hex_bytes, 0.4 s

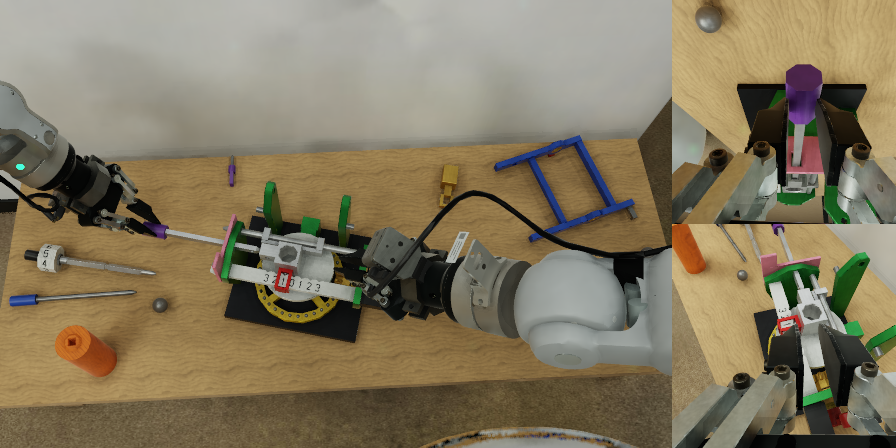R 10 746 281, -69 63 37, 45 -3 89, 17. L -269 872 387, 48 88 -8, 20 -2 98, 20. Camera 1214, 0 91 41, 100 0 0

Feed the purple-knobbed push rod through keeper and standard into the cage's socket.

800800800800800800D1D7937FD837800800800FFF
